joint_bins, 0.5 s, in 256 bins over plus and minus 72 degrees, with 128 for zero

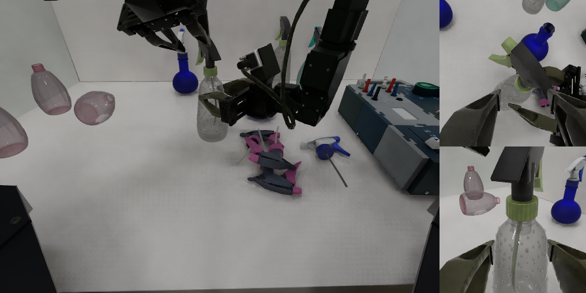R joints 38 37 48 -14 -80 -2, 337 11 112, 63 77 -11, 77 -64 2, 55. L joints -37 -7 46 13 3 -37, 317 44 210, 57 -44 -69, -38 -89 25, 49. Camera -116 -8 310, 80 1 -60, 1 -100 -1

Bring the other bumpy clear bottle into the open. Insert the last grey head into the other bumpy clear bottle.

128 128 128 128 128 128 53 126 134 104 120 172 110 186
